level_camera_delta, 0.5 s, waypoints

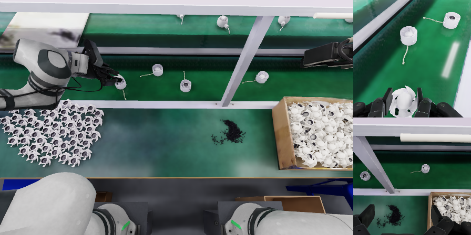R 330 304 278, 0 86 52, 100 1 -2, 89. L -254 661 513, 61 73 30, 45 -2 -89, 43. Camera 720, 2 90 43, 100 -2 0

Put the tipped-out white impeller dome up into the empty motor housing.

L500505504502497501460
